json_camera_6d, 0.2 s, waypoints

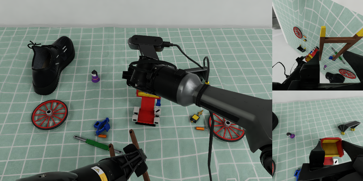R 43 -34 632, 9 -2 100, 99 13 -8, 72. L -21 160 442, 34 13 93, -78 59 20, 72. Camera 577, 1 -63 -77
{"right": {"position": [0.043, -0.034, 0.632], "rotation": [0.129, -0.991, -0.026, 0.988, 0.131, -0.083], "gripper": 0.072}, "left": {"position": [-0.021, 0.160, 0.442], "rotation": [0.520, 0.798, -0.303, -0.784, 0.588, 0.202], "gripper": 0.072}}

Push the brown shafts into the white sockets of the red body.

{"right": {"position": [0.043, -0.034, 0.632], "rotation": [0.128, -0.991, -0.025, 0.988, 0.130, -0.083], "gripper": 0.032}, "left": {"position": [-0.013, 0.157, 0.461], "rotation": [0.342, 0.917, -0.205, -0.897, 0.384, 0.218], "gripper": 0.031}}
